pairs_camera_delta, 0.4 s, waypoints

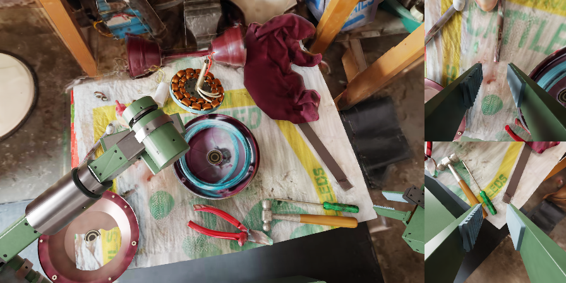R 362 129 622, -37 5 93, 62 -73 29, 33. L -154 24 702, -18 24 95, 91 -34 25, 35. Camera 743, 4 -34 -94

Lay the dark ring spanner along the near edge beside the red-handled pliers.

R: position x=+2 y=+0 z=+1 rotation rx=-0.1 ry=+0.1 rz=-0.2 grip=+1 | L: position x=-18 y=-46 z=+40 rotation rx=-1.0 ry=+1.9 rz=+7.0 grip=-1
